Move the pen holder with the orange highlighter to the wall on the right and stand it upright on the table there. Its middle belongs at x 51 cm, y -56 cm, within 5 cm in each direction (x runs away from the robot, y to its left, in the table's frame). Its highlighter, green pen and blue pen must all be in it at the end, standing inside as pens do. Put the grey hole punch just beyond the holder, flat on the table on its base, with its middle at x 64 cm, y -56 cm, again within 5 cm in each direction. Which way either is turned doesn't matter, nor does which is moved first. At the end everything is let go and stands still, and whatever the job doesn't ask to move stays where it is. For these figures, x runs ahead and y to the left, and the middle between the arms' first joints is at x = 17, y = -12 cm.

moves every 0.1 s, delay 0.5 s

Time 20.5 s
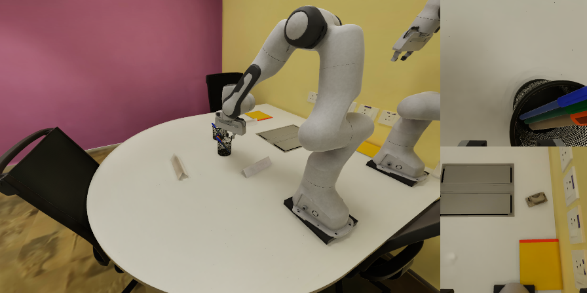C530 R714524486489597523589499545078e767534385 L515625482501600500427501568030e574497417

L499510501
L500508501
L500505501500500501469
L499502501500500501469
L499500501500500501483
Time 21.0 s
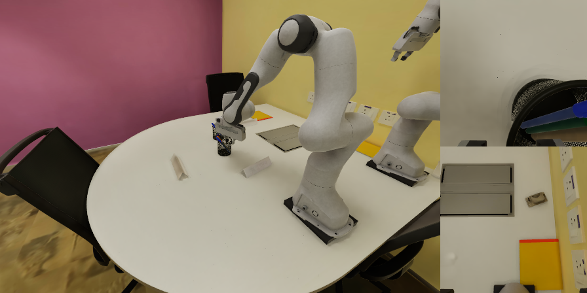C530 R714524486489597523589499545078e767534385 L515634482501600500427501568030e572501423

L500500500500500500494
L500500500500500500495
L500500500500500500495
L500494500
L500488500
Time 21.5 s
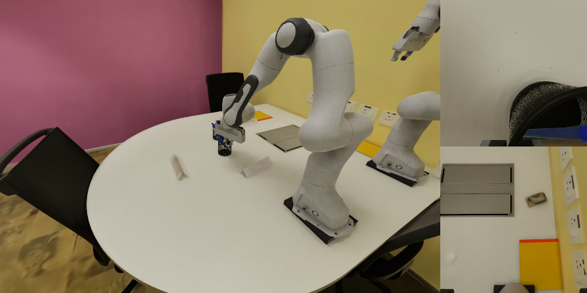C530 R714524486489597523589499545078e767534385 L515636482500600501427500568006e571502425

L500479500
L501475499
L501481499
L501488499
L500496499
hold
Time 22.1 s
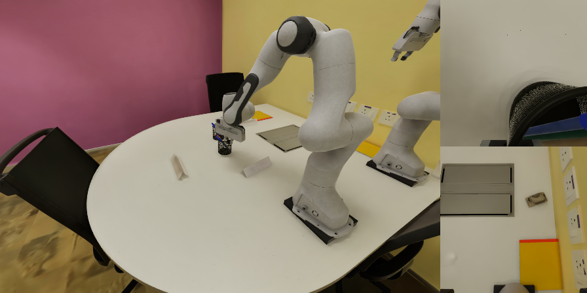C530 R714524486489597523589499545078e767534385 L515632482500600501427500568005e572500423

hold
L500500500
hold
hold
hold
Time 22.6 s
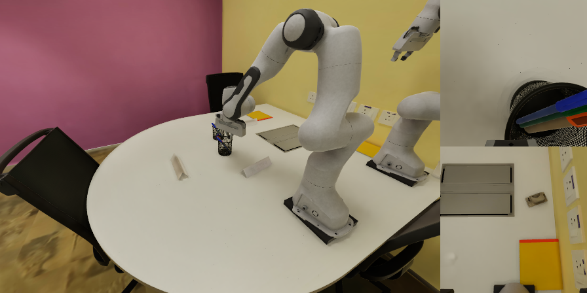C530 R714524486489597523589499545078e767534385 L515626482500600501427500568000e574497419

L501501500500500500533
L501502501500500500533
L502504501500500500525
L501507502
L501511502
L501514502
L500514502
L499514502
L499512502
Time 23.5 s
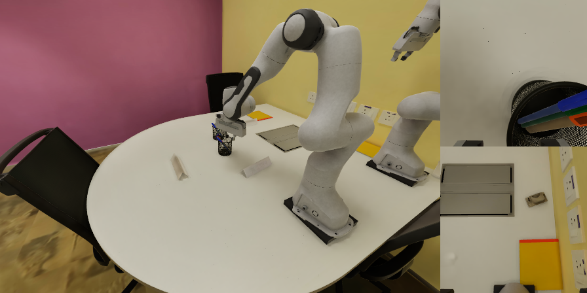C530 R714524486489597523589499545078e767534385 L515627482500600500427500568034e574498420

L499511501
L499507501
L499505501
L500503502500500500468
L500502502500500500468
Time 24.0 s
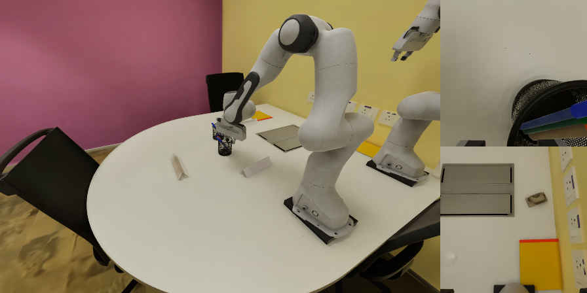C530 R714524486489597523589499545078e767534385 L516633482500600500427500568032e573500423

L499501501500500500483
L500501500500500500494
L500502500500500500494
L500502500500500500494
L500495500
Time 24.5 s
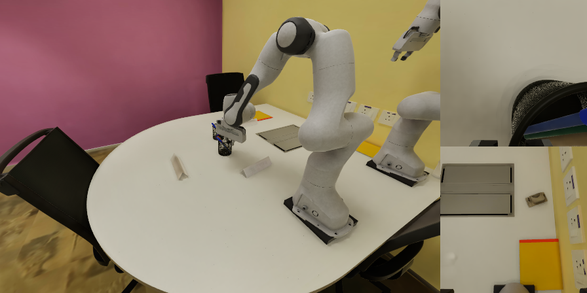C530 R714524486489597523589499545078e767534385 L516636483500600500427500568006e572502425

L500489500
L500480500
L500474500
L501480499
L501487499
L500495499
L500497500
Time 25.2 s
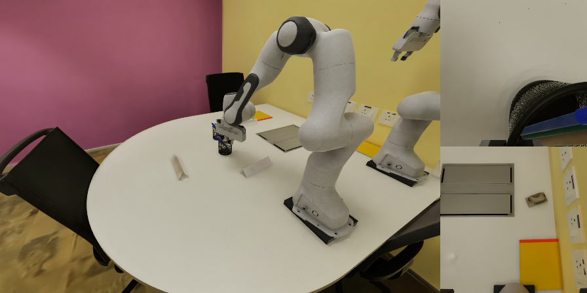C530 R714524486489597523589499545078e767534385 L516633483500600500427500568006e572501424

L500498500
hold
hold
hold
hold
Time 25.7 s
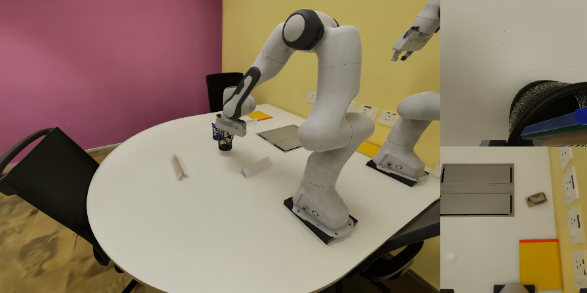C530 R714524486489597523589499545078e767534385 L516626483500600500427500568006e575497419

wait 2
L504492501
L508483502
L525480505
L539484508
L556493512500503500494
L563497515500505500494
L565500515500507501494
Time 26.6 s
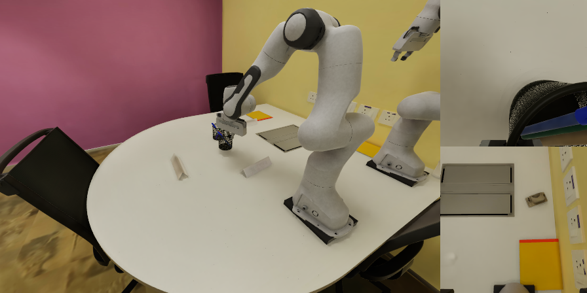C530 R714524486489597523589499545078e767534385 L517623483500600500427500568006e576496417

L564501515501509501494
L564500515501510500494
L564500514500510500494
L564500515500510500494
L564500516500510500494
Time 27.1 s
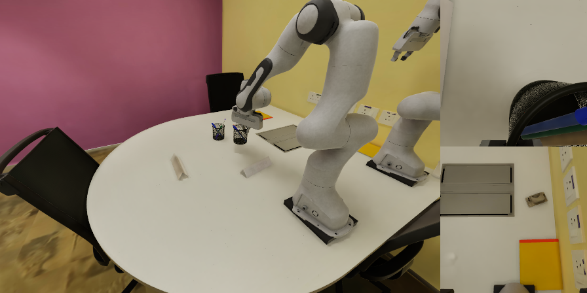C530 R714524486489597523589499545078e767534385 L546618489500600499432501573006e584491411

L564500516500510500494
L564501517500510500494
L564501517500509500494
L563501517500509500494
L563501517500510500494
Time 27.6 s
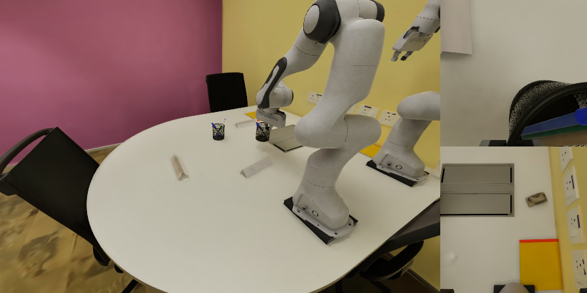C530 R714524486489597523589499545078e767534385 L580618497500600500448500585006e592491410

L565501517500510500494
L565501517499510500494
L564501517499510500494
L564501518500510500494
L564501518500510500494
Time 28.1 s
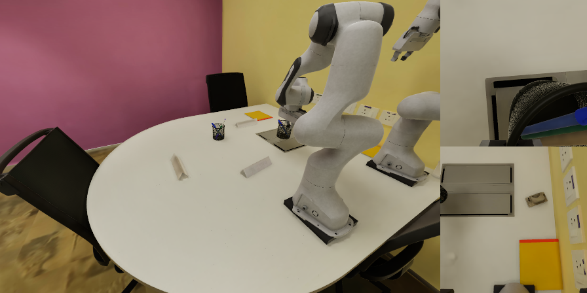C530 R714524486489597523589499545078e767534385 L611618504500600500463500593006e599493414

L566501517499510500494
L565501518499510500494
L565501518500510500494
L565501518500509500494
L566501518499507500494
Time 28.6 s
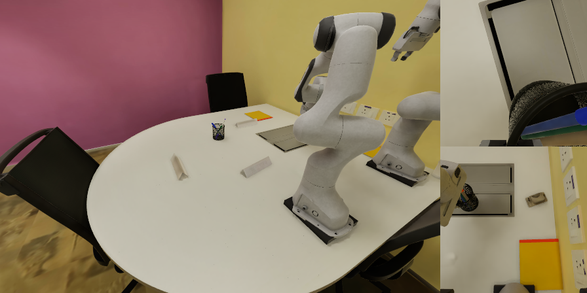C530 R714524486489597523589499545078e767534385 L646618511500600501483499598006e609499423

L566502518499506500494
L566506518499503500494
L566509518
L559516517
L552520516
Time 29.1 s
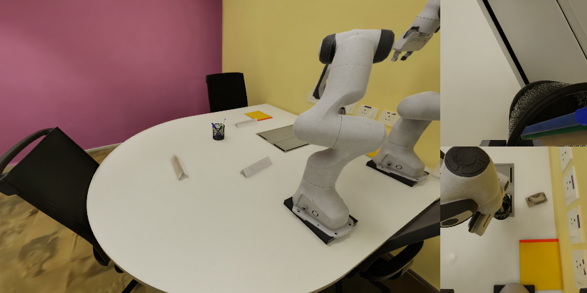C530 R714524486489597523589499545078e767534385 L681618519500600501501499600006e622511433

L532525512
L518526508
L504521504
L501516503
L501510501
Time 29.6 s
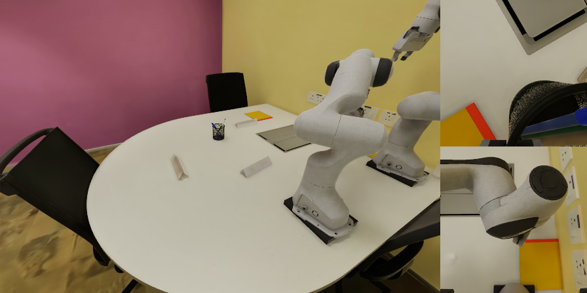C530 R714524486489597523589499545078e767534385 L716625527500600500505500600006e638534441

L501509501
L501506501
L500506501
L500506501500501500527
L500505501500501500527
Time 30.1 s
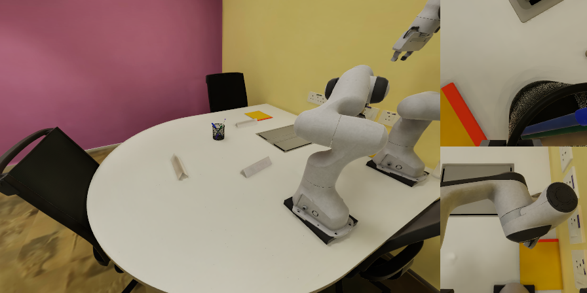C530 R714524486489597523589499545078e767534385 L720634528499600500505500600006e643548443

L500505501500500499523
hold
hold
hold
hold
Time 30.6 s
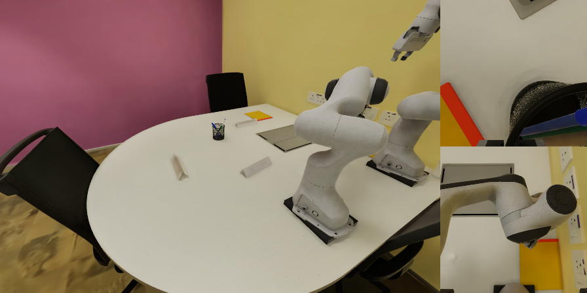C530 R714524486489597523589499545078e767534385 L720636528499600500506500600030e643549443

hold
hold
hold
hold
hold
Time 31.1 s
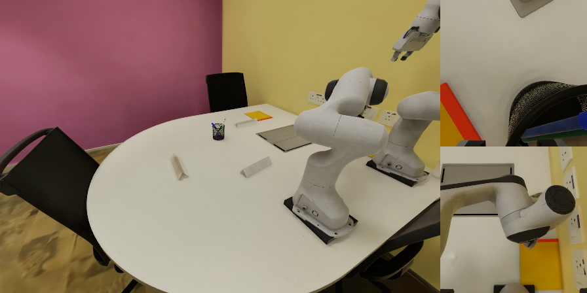C530 R714524486489597523589499545078e767534385 L721637529500600500505500600032e643549443

hold
L500492500
L500484500
L499469499
L499462499
L494454497
L490452494
L484458491
L482466489
L485480491
L490487494
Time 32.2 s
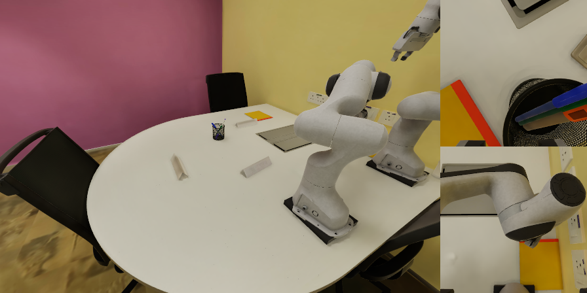C530 R714524486489597523589499545078e767534385 L720621529500600500505500600032e641540441

L496495497
hold
hold
hold
hold
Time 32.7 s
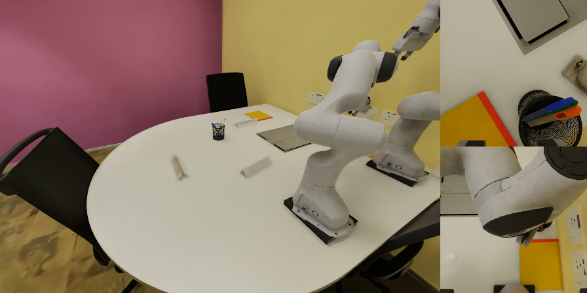C530 R714524486489597523589499545078e767534385 L713604525500600500505500600032e636526437

hold
hold
hold
hold
hold
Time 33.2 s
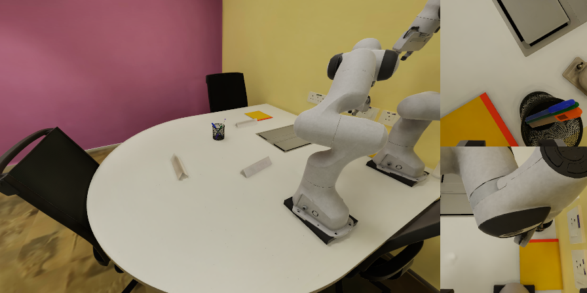C530 R714524486489597523589499545078e767534385 L713604524500600500505500600032e635524437

hold
hold
hold
hold
hold
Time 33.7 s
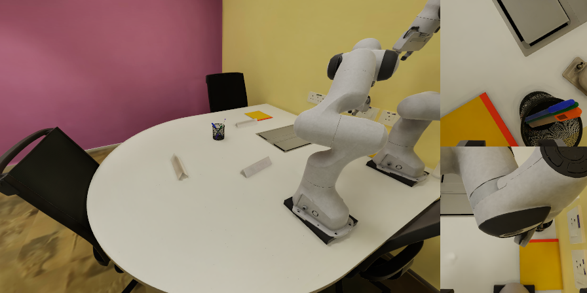C530 R714524486489597523589499545078e767534385 L713604525500600500505500600032e635524437

done
